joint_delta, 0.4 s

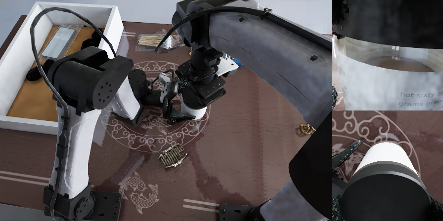R joints 29 107 90 -73 0 80, 303 -56 122, 0 -1 -100, -77 -64 0, 77. L joints -19 140 47 87 75 3, 311 -52 45, -8 -100 -1, -100 8 5, 94. Camera 48 -11 571, 40 7 -91, 9 -100 -4

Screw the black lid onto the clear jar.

R501501497503498506481 L513470490444543556499
